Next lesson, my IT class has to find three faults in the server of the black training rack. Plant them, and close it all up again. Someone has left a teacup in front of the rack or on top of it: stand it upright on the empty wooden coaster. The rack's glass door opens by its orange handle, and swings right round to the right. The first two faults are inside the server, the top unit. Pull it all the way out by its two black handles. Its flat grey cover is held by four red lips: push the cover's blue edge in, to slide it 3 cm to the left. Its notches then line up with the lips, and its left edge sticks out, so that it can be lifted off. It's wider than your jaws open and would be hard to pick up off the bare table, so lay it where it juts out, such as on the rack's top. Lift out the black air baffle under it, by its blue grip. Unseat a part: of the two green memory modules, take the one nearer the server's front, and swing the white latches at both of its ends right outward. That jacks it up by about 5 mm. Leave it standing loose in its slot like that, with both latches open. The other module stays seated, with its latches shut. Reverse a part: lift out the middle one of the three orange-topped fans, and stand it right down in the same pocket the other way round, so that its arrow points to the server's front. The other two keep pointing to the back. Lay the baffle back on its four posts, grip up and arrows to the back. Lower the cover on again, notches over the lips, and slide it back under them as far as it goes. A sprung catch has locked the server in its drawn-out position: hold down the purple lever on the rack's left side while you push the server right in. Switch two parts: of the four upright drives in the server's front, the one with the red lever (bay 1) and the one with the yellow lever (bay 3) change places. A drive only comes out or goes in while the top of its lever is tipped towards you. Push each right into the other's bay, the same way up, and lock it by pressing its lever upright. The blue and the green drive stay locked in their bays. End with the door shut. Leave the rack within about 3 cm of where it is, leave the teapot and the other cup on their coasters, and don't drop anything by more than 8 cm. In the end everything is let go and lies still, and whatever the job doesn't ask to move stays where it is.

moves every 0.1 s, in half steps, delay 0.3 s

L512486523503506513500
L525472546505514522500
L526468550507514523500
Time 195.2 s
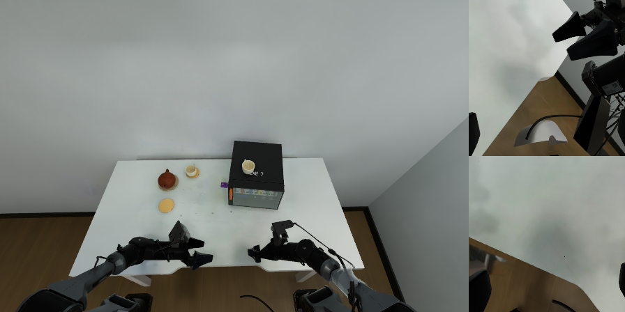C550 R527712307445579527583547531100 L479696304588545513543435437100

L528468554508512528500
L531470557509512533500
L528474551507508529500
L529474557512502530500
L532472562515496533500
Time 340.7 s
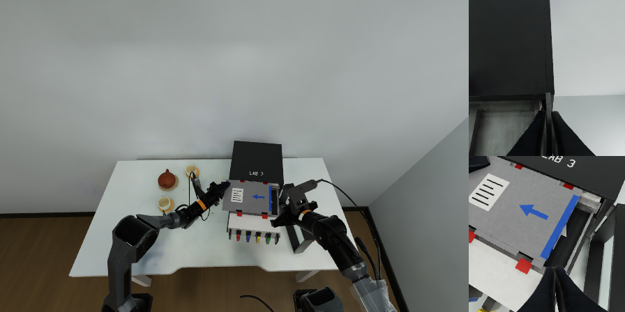C550 R544669330473574562592501540000 L496691372572500569500400500003

L501514498
L500510500
L500510500
L500510500
L500510500
L498510499
L498508499
L497508500
L499508502
L499508502
L497508500
L497508500
L499508502
L498508499
L500506497
L499506494
L499506494
L499506494
L500504497
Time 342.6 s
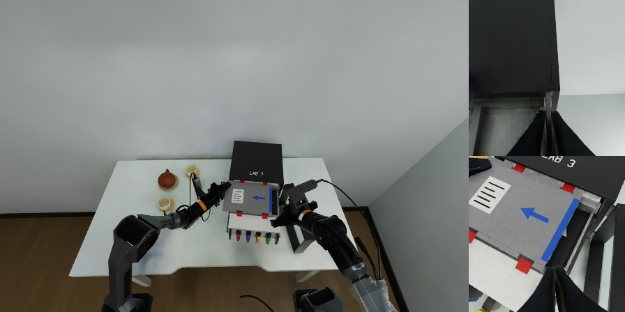C550 R544669330473574562592501540000 L497692372573501569501400501003

L498506499
L498508499
L500506497
L498506499
L500506497
L498506499
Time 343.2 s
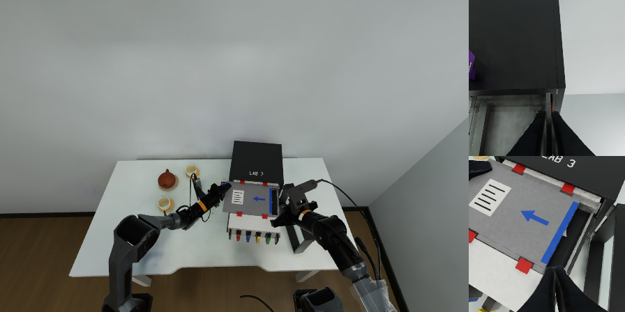C550 R544669330473574562592501540000 L497693371573502569502400501003

L500506497
L498506499
L498506499
L498504499
L500504497
L500504497
L500506497
L498506499
L500504497
L500502500
L500498500
L500498500497498500523
L500500500497498500523
L500498500497498500516
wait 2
L501496498
L501496498
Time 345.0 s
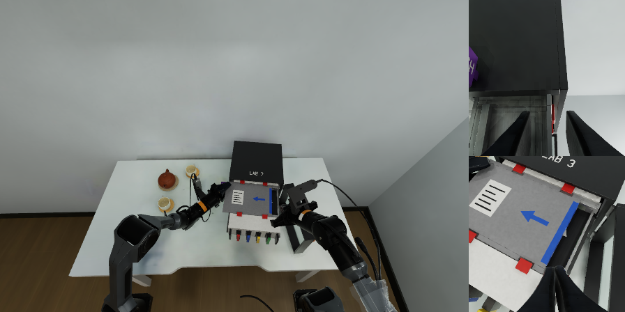C550 R544669330473574562592501540000 L496694371572502569502400502025

L484496497
L468498498499500502500
L453500498
L446502500
L463498498
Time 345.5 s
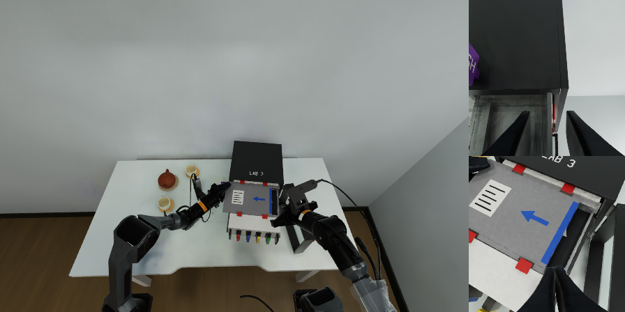C550 R544669330473574562592501540000 L495694371572504569502400503025

L481494498
L495492496534502531500
L499492494569504564500
L498494496594504590500
L498496496604504597500
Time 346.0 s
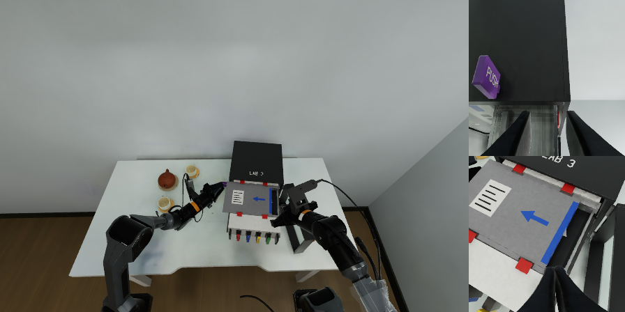C550 R544669330473574562592501540000 L488695372571505570506400501025

L497498497606502602500
L496498499606502602500
L494500501606500602500
L494500501606502602500
L494496488567510573492
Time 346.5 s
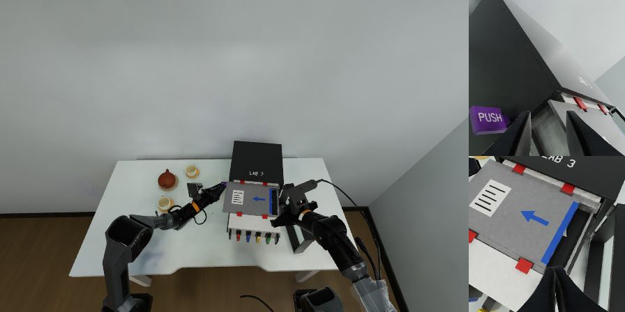C550 R544669330473574562592501540000 L489692371571504570560445442025

L492492475525518546492
L492494465494524529488
L490496461482524522491
L490496461480522518486
L491496467480518515490
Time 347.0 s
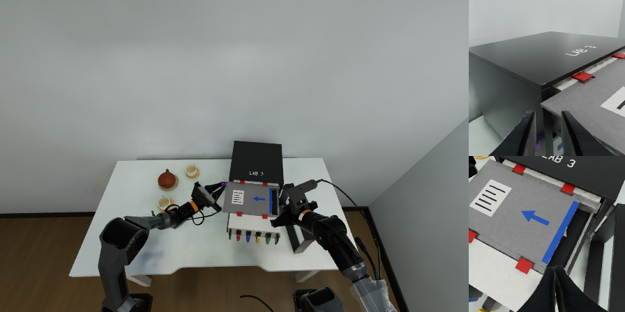C550 R544669330473574562592501540000 L490689367576509565565504424014

L493496474483516512500
L493498487489510507500
L495504496495504503500
L497510503
L499514504
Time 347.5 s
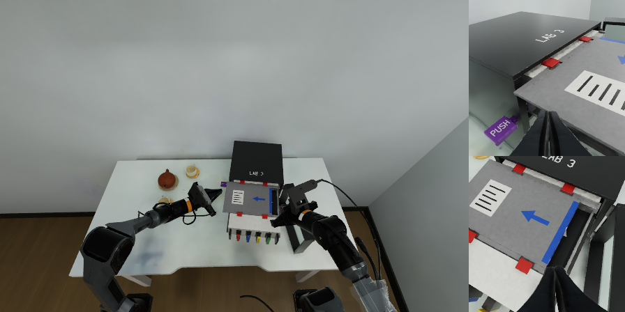C550 R544669330473574562592501540000 L489688360582523552553501415000

L499520504
L501522506
L500518503
L500512500
L501508498
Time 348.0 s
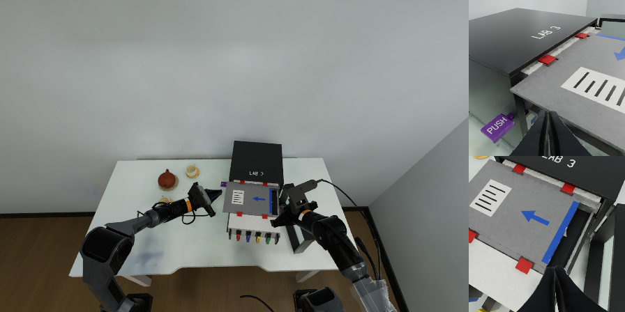C550 R544669330473574562592501540000 L489689361582524552554502416000

L501508498
L501508498
L501508498
L501508498
L501506498
L501504498
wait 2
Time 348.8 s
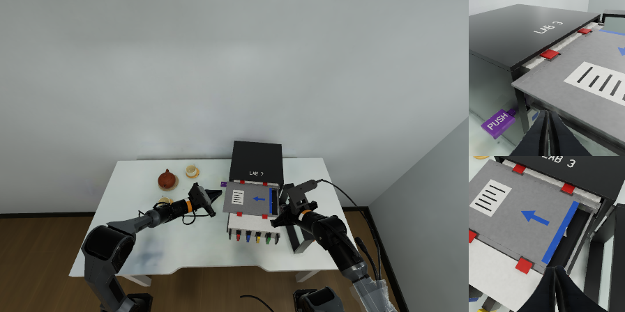C550 R544669330473574562592501540000 L489691361582524552554501416000

hold
L515500497
L528500497
L538500498
L536500501
L526498506
L521498506
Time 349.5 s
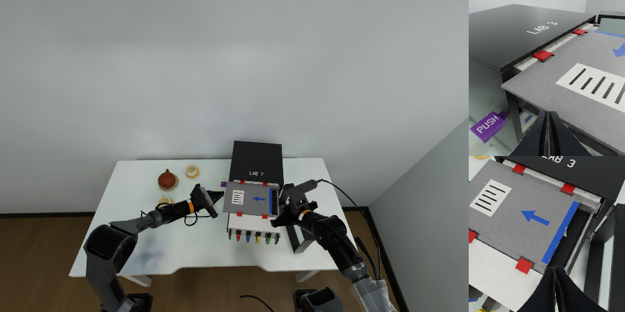C550 R544669330473574562592501540000 L493691359583523551553500415000

L518500507
L519500505
L515500504
L515500504
L515500504
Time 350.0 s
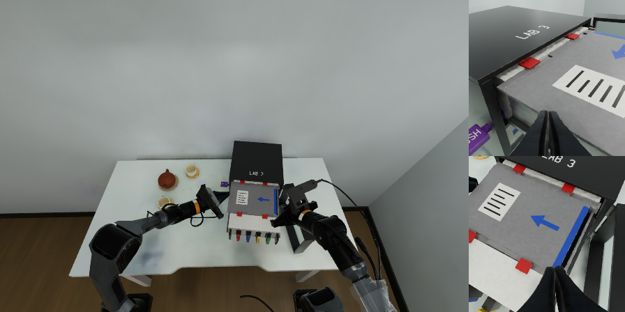C550 R544669330473574562592501540000 L498691359582523552553500415000

L515500504
L509500505
L507500504
L506498502
L507498501
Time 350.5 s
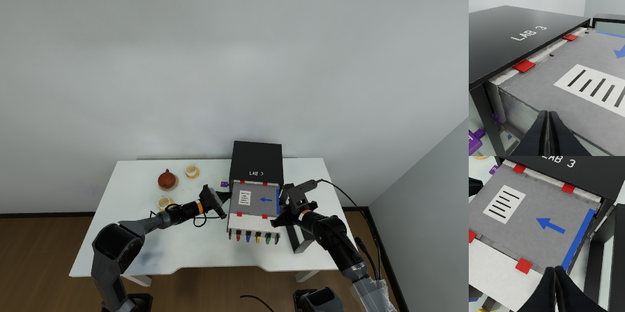C550 R544669330473574562592501540000 L499691360582524552554500416000

L507498501
L507498501
L507498501
L507500501
L507500501
L506498499
L507498498
L507498498
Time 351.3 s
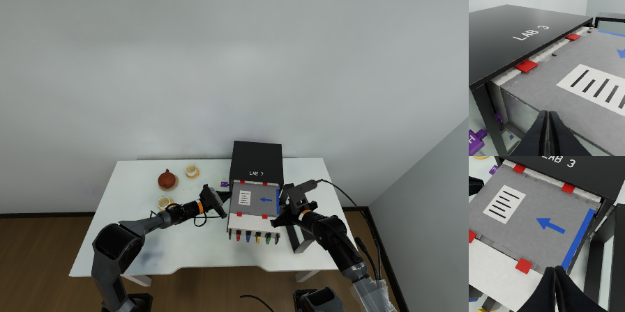C550 R544669330473574562592501540000 L500691360581524553554500416000

L507498498
L480498502
L457498506
R494510492497506500500 L451506535494496511500
R488518483494512498500 L452514562486488517500
R487522481491516498500 L461512574484484520500
R486526476490522497500 L464520579482482522500
R484534469485526496500 L463530583480480525500
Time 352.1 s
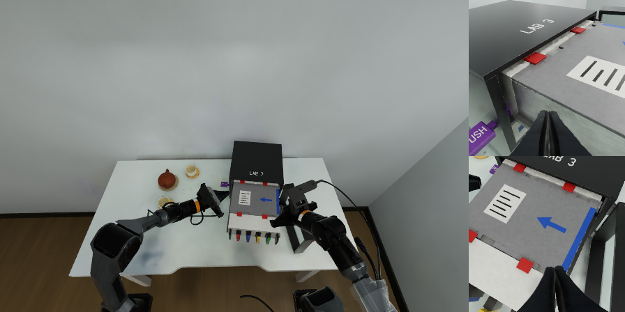C550 R543670329474575561593502538000 L495692364580529553555501416000

R489532473485522496500 L466528567484484520500
R486540470484528495500 L478534552490488515500
R478548464481532492500 L491540539495492509500
R473554454478540492500 L496542527496494505500
R474554453478542492500 L495540516
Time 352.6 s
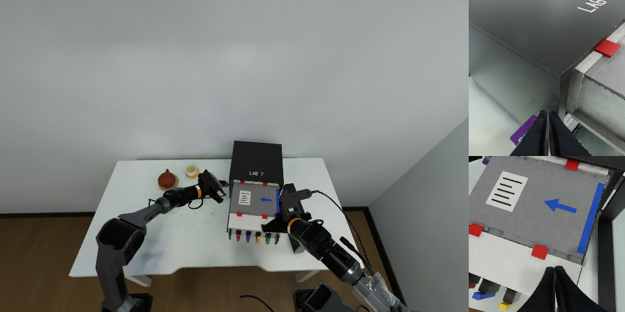C550 R539674324482579559597504524000 L492697377570544556562500421000

R475554454479540491500 L492532509
R478548461481536492500 L492526509
R484532472487530494500 L492522506
R490528487492520494500 L492524504
R498528496497512495500 L492528501
